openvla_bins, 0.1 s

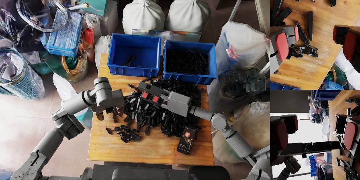R 43 5 1227, -88 -33 33, 15 47 87, 106. L -151 153 1300, -2 42 91, -97 21 -12, 106. Camera 1291, 0 -41 -91

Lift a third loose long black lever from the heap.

128 128 128 128 128 128 254 117 133 125 124 120 131 255
